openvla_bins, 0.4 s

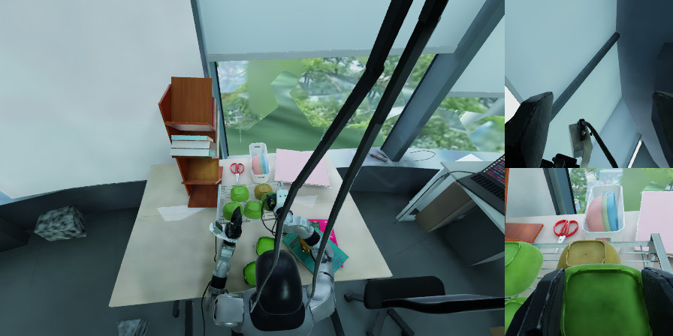R 92 120 929, -21 -52 83, 98 -8 20, 48. L -52 166 792, 31 -93 -21, 14 26 -96, 63. Camera 1021, -1 -67 -74

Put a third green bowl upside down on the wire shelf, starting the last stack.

127 132 135 119 146 123 13 127 130 129 130 133 125 192
